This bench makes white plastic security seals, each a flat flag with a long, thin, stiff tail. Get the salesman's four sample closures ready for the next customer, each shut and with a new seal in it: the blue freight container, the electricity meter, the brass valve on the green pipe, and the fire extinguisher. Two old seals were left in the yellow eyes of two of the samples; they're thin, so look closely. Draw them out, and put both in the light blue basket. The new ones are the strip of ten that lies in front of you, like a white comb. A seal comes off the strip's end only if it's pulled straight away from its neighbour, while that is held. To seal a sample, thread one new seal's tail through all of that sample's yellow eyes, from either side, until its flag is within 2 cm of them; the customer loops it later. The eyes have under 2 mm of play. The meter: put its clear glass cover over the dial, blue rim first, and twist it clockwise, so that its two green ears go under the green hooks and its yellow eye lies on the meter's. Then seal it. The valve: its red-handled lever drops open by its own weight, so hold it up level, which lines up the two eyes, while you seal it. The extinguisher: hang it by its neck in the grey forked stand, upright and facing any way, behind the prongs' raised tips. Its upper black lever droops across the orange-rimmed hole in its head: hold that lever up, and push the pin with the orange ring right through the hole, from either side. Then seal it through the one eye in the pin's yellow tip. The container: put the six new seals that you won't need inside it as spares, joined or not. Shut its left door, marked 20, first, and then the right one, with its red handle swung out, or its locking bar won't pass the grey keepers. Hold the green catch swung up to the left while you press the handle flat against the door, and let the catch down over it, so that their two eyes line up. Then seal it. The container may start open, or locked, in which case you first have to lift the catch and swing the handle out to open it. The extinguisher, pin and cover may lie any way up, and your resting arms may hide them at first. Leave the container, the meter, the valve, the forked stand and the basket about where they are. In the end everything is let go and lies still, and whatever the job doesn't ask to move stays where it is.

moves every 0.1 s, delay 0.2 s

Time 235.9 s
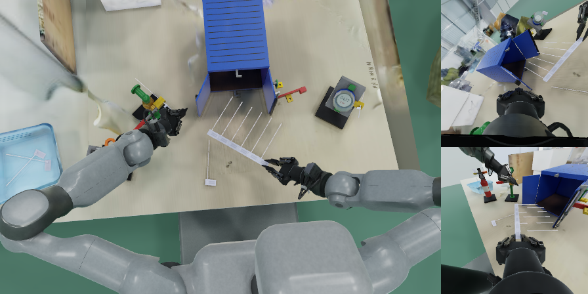C578 R534856309437568538559510581019e651745278 L474839353545564562531554422000e393737255

R474495496492514501490
R474492498493514501490
R476491501494515500490
R476489502494514499490
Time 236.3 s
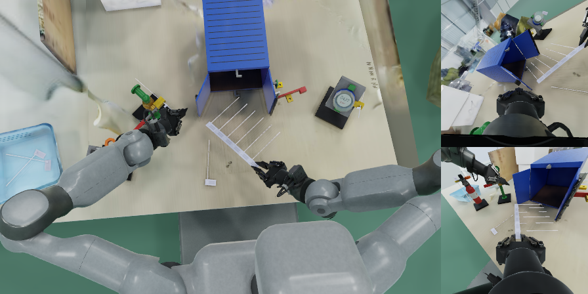C578 R527855309446572543574517565019e643750288 L474839353545564562531554422000e393737255

R475487502494514499490
R475485505495515499490
R475486505495515499490
R475486507495515499490e461514523
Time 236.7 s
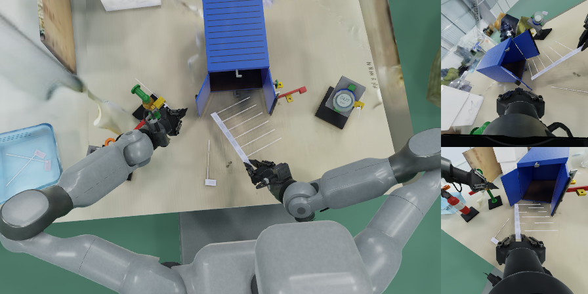C578 R521851311460578548588519543019e630755299 L474839353545564562531554422000e393737255

R475486508495515499490e460510521
R481490505497508501490
R488494502
R499499501
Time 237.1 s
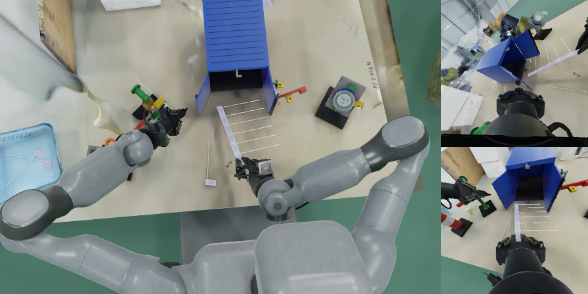C578 R514847313470582549595520524019e618759307 L474839353545564562531554422000e393737255

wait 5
R492498514500504499490
R485496527500508497490
R479494533501509497490
R479495533502507498490e466488514
